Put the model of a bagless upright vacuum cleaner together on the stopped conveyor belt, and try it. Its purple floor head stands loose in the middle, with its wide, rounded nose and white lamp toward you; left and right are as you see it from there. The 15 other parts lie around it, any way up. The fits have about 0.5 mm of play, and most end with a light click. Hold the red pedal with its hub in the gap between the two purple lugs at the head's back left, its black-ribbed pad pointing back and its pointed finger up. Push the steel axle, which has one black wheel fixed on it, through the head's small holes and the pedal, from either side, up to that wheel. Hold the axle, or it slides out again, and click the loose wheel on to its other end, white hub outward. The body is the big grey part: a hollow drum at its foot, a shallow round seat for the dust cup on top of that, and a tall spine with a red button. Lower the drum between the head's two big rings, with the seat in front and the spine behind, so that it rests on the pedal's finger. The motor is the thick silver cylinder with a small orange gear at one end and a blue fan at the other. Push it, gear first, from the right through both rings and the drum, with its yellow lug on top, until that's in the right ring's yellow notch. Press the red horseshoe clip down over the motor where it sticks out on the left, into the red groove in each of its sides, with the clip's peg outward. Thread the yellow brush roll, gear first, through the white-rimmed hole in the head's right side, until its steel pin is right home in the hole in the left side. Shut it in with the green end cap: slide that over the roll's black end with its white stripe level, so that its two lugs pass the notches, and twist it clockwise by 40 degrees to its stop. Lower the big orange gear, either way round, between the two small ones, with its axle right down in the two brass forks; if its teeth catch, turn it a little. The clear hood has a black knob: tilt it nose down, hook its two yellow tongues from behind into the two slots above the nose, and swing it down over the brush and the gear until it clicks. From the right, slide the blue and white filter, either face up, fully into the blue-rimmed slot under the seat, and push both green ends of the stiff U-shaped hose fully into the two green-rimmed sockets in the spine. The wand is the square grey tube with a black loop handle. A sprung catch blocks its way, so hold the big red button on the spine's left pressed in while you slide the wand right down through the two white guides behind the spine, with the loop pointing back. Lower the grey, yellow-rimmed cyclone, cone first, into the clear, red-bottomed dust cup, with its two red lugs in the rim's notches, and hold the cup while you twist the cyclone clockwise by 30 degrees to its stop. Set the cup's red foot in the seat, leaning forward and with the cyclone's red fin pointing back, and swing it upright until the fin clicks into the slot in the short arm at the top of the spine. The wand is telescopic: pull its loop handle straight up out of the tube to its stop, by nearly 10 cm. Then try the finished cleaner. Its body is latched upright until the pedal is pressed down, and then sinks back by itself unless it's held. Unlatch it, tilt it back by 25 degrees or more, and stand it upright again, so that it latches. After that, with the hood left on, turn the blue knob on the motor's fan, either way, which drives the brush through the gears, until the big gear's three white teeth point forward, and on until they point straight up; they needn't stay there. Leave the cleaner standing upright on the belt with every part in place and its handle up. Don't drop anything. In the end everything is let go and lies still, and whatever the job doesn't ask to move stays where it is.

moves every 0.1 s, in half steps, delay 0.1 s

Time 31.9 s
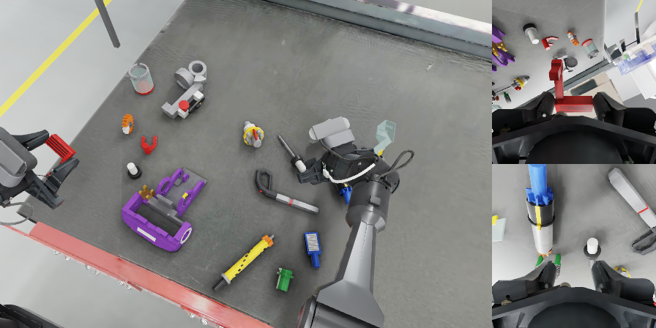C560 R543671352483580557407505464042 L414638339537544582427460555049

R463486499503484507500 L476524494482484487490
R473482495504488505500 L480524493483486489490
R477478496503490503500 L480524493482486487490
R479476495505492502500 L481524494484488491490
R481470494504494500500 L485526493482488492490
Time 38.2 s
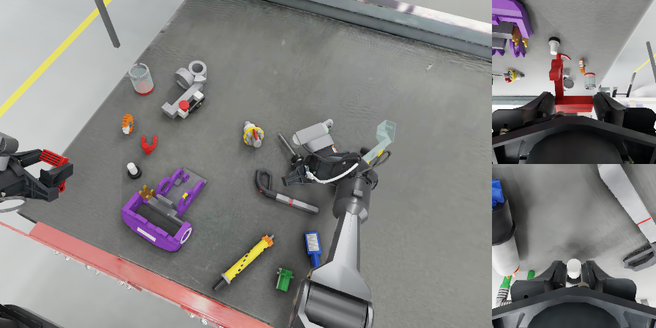C560 R535683357473580554410498457017 L411643336533561572409501541049

R492434490505494496490 L559484544484506502490
R487422482509490495490 L566488544486506503490
R480418476513488495490 L568492543486506503490
R474420471513486495490 L565494542486504503490
R467428463513482495490 L565498537486504503490
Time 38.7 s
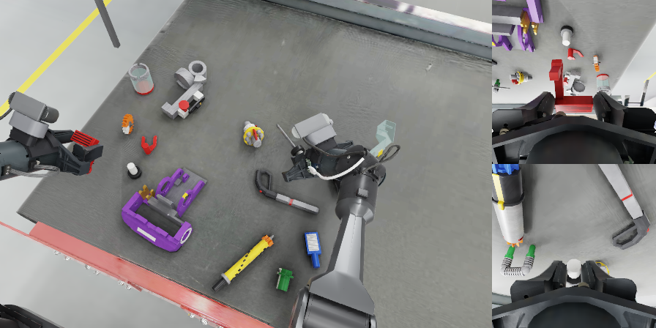C560 R533669355472578557412504452017 L425642347535569563411503546049

R458434456512478498490 L567500535487504505490
R454440453512476498490 L565500531489504504490
R449456449510474498490 L566502526489502504490
R445470444508472499490 L566504522491502505490
R445482444506470500490 L561504520491500505490
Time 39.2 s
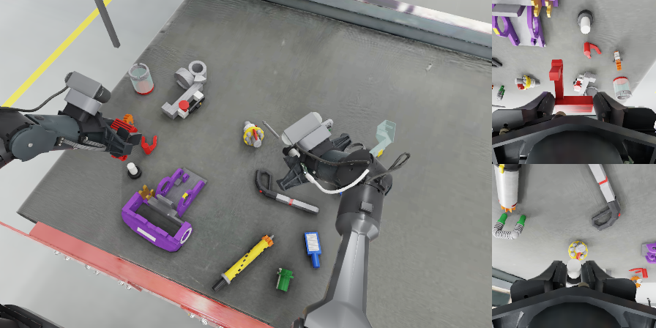C560 R525655345466573559422513439017 L443647356534577553414504550049

R441508441503468503490 L560506516493500505490
R439530440500468506490 L558504512493500505490
R443540447498470507490 L548498508495500504490
R446556452493472511490 L540496504495498504490
R448566453490474512490 L535494502497498503490
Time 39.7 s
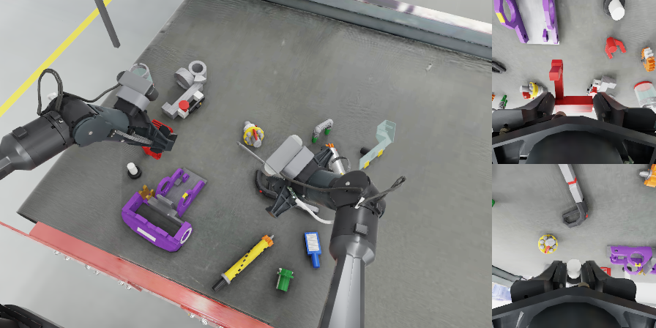C560 R517656336456572555434516427017 L456655361531582547415503552049

R452566458489478515490 L527488498499498503490
R455574459487480516490 L520490497501498502490
R455580459483480517490 L513492495501498502490
R459574464483484517490 L507486495
R461576470483486517490 L498488494
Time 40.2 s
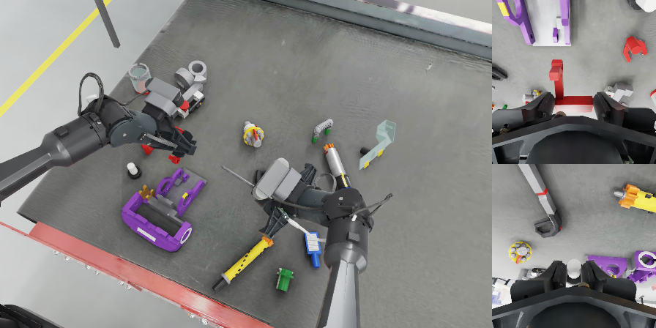C560 R511668329447572546444511418017 L465664362528586543415502553049

R462572474485488516490 L492486495506496498490
R464566477485490516490 L488480496507496497490
R468560484486494514490 L487480494506496498490
R470552488488496513490 L485478495506498498490
R470548488490496512490 L485474495505498496490
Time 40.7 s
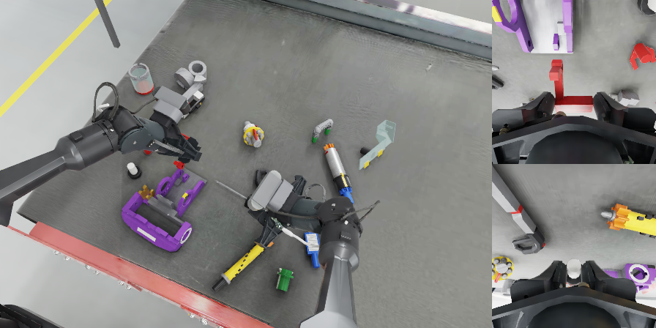C560 R507677328444572542446507416017 L466670362527586543415501552049

R472542487490494512490 L485472495507498495490
R475534484490494512490 L485464495507498495490
R475534484489494511490 L485460495505496496490
R475534484489496511490 L485456495506496498490
R472536483489496511490 L483454496506496498490
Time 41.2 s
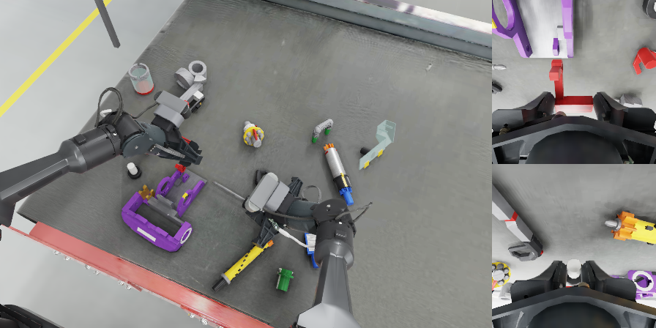C560 R506680329444572542446507416017 L466672362528586543415502552049

R472538483490496512490 L485452495506498498490
R474532482490494512490 L485452495506498498490
R476528481490494512490 L485454495506498498490
R478522481488494513490 L488464496
R477520479488494513490 L492480497
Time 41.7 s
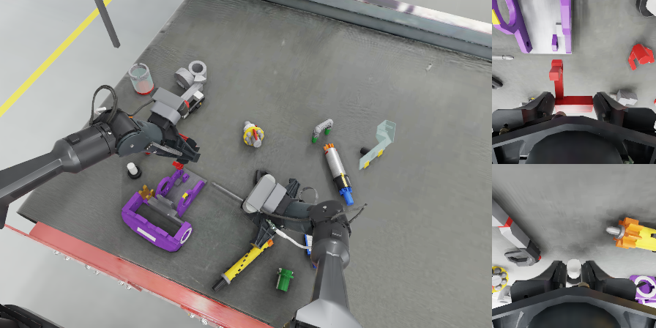C560 R506683329444572542446507416017 L465668362528585545414501552049

R477520479490494512490 L495496498
R477518479490494512490
R480514482491496510490
R485510484492496507490
R490504491495498504490
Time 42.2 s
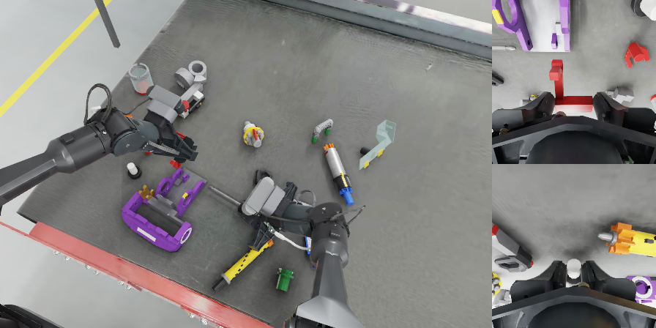C560 R504685327441571539447503415017 L464666362528584546414501551049

R496502495
R499500496
hold
hold
hold
hold
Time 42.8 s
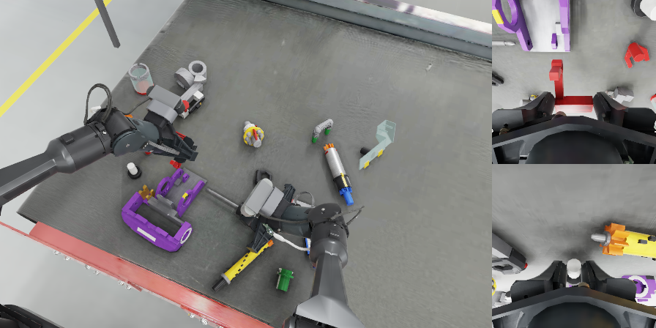C560 R503685327440571538448501415017 L464666362528584546414501551049

L503506503495502504490
L507510506490504508490
L507518506490504508490
L504526500493502505490
L504528499
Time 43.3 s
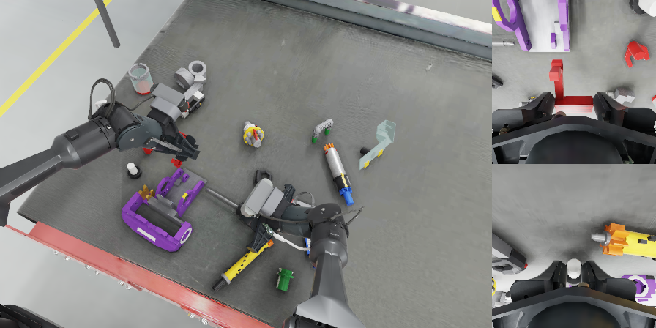C560 R503685327440571538447501415017 L465667363526587543415500552049

L504528499
L504524500
L504524500
L504524500
L505526502
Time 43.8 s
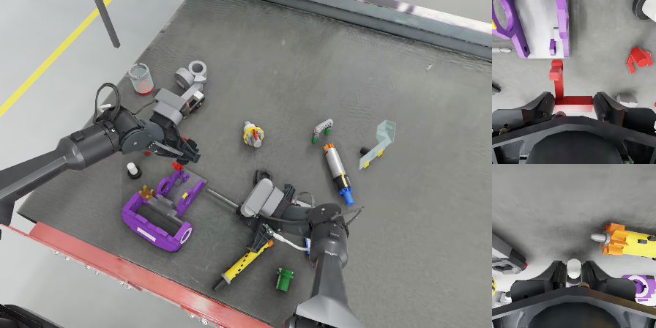C560 R503685326440571538447501415017 L465671362526587542415500552049

L503520503
L503514501
L503510501
L503508501
L503508501
L503508501
L503508501
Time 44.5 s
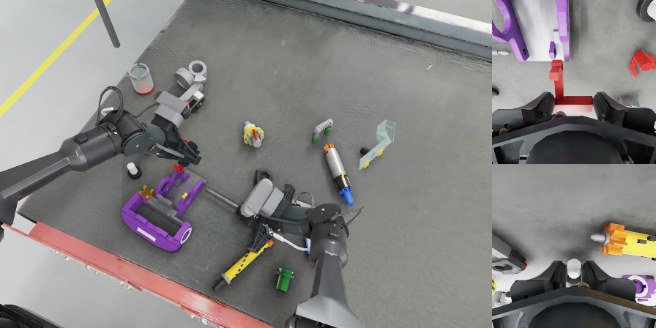C560 R503685326440571538447500415017 L465673362526587542415500552049

L500506500
hold
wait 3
L500504500
L500510500
L500514500
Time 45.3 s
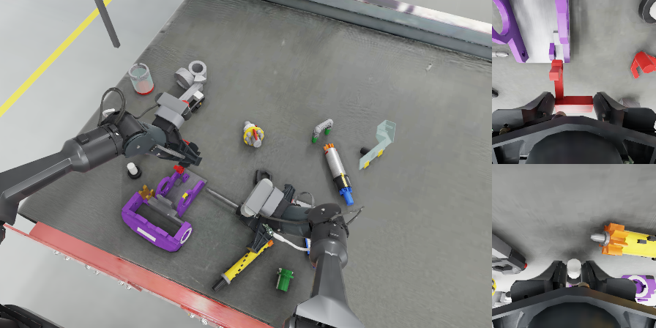C560 R503685326440571538447500415017 L465674362526587542415500552049

L501514502
L501512502
L500512500
L500514500
L500516500
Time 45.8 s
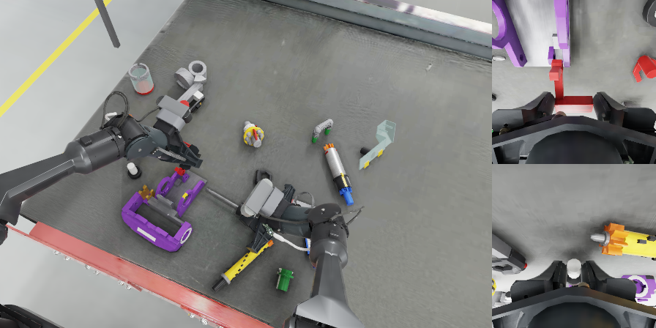C560 R503685326440571538447500415017 L465677362526587542415500552049

L500518500
L500516500
L500514500
L501514502
L501510502
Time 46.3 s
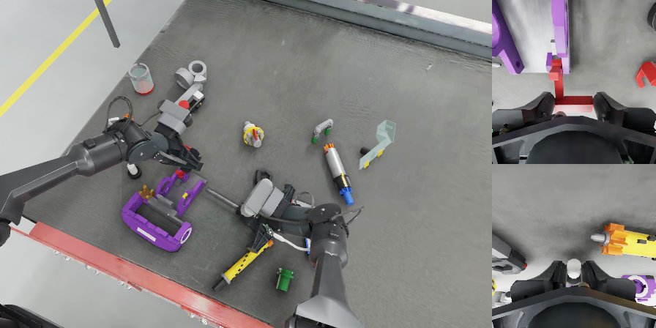C560 R503685326440571538447500415017 L465680362526587542415500552049

L500506500
hold
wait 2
R495500504
R489500506501498502490
R489500506
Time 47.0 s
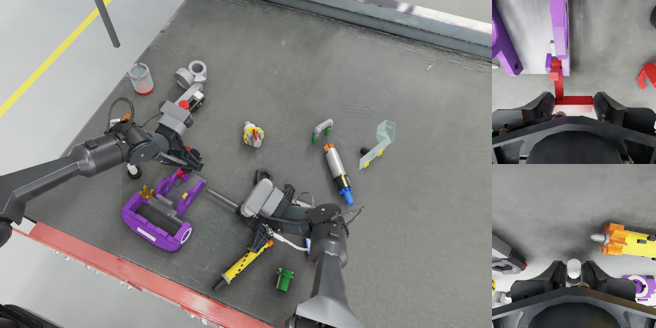C560 R503685326440571537447500415017 L465681363526587542415500552049

R491498505
R496500506
R498500505
R498500505
R498498505
R498500505
R500500504
R500498504
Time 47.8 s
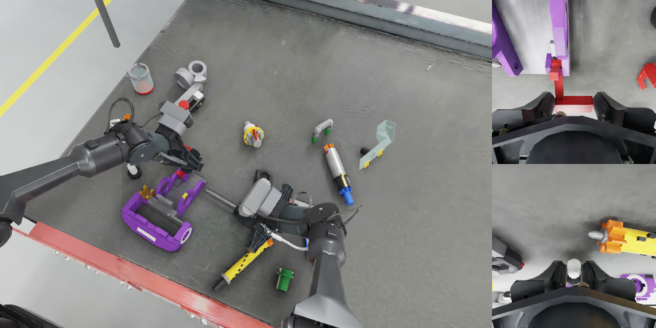C560 R502685326439570537448500415017 L465681363526587542415500552049

hold
hold
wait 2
R495500504
R490500508
R490498508
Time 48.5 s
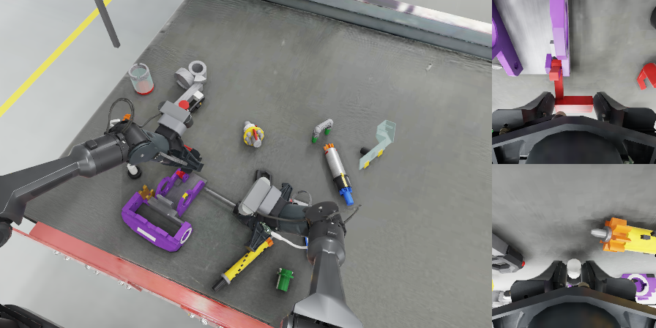C560 R501685327439570537448500414017 L465681363526587542415500552049

R492498507
R497498508
R493500509
R491500510
R487500511
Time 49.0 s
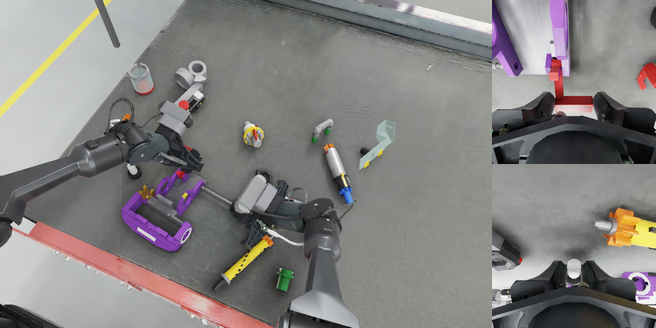C560 R499685328438570537449500414017 L465681363526587542415500552049

R485498512
R487498511
R487498511
R485498512
R487498511
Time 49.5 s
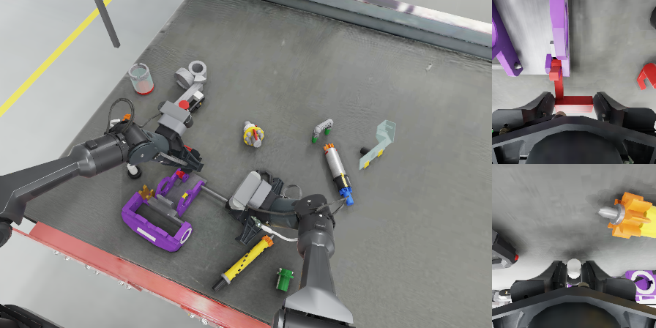C560 R496685330439570536449500414017 L465681363526587542415500552049

R487496511
R487496511
R487496511
R487496511
R488496513
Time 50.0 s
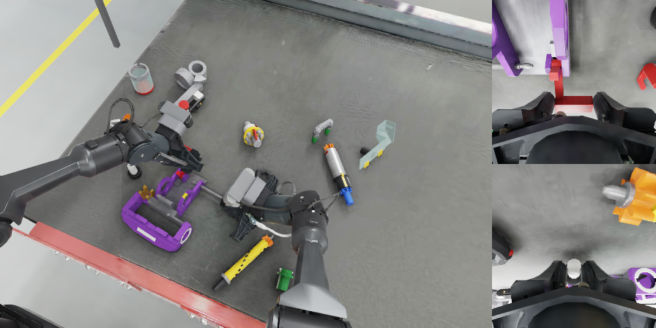C560 R493685332438570536449499414017 L465681363526587542415500552049

R488496513
R488496513
R488496513
R490496512
R490496512
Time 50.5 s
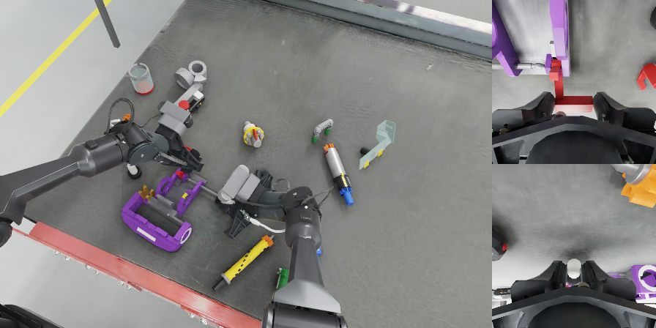C560 R491685334438570536449499414017 L465681363526587542415500552049

R488494513
R490494512
R488494513
R489494515
R488494513503504497490
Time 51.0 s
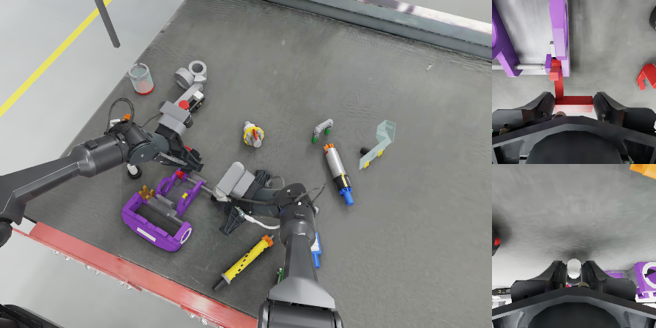C560 R488685335438570536448498414017 L465681362525587542415500552049

R489492515505504496490
R487492516505502496490
R489494515
R489492515
R489492515
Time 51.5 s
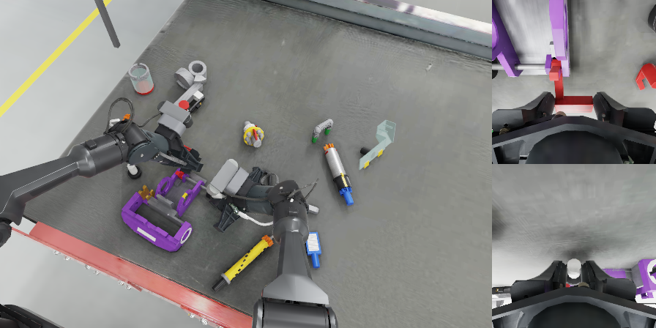C560 R485685337438570536448499414017 L465681362525587542415500552049

R489492515
R487492516
R487492516
R489492515503504497490
R489490515505504496490
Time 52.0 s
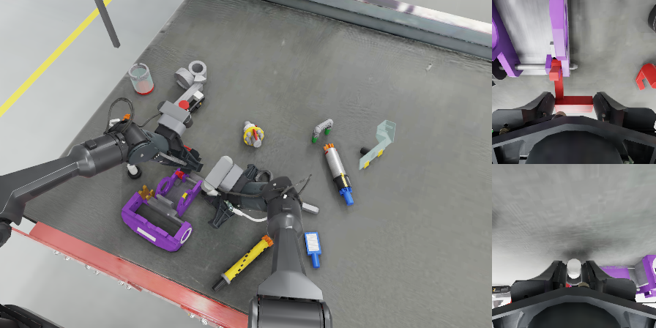C560 R482685339438570536448498414017 L465681362525587542415500552049

R489490515505504496490
R491490516505502496490
R493490515
R493494511503502497490
R492500507501502497490
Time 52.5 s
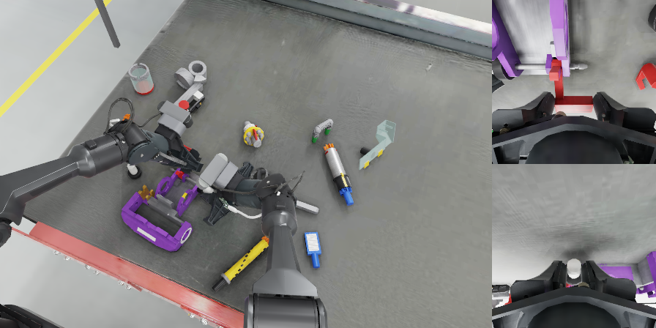C560 R480685340438570536448499414017 L465681362525587542415500552049

R492498507
R493498509
R494498507
R494498507
R494498507
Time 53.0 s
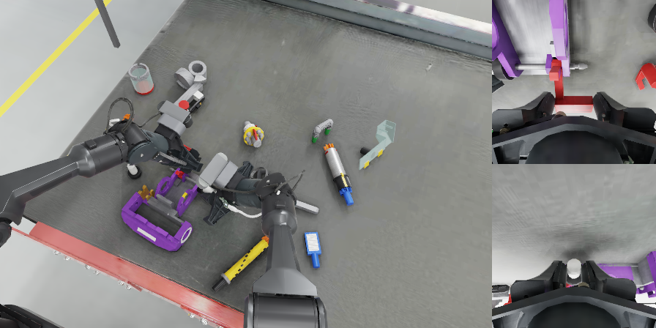C560 R480685340438570536449499414017 L465681363525587542415500552049

R494498507
R500500500500500500490
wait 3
L501498502500500500519
R501498502 L501496502502500499519
L501496502502500499515
L499492503
L493482498
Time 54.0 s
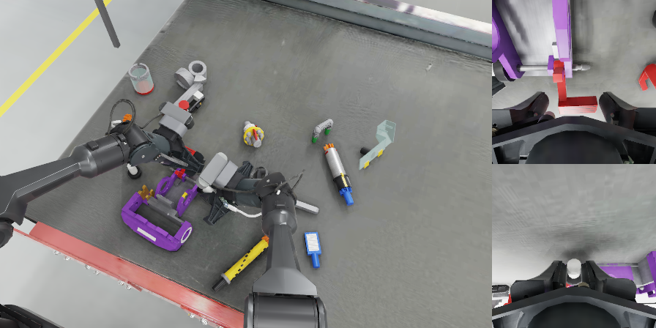C560 R480685340438570536449499414017 L466681362526587542415500553066

L489474493
L486468490
L485464489
L488466490
L488470490
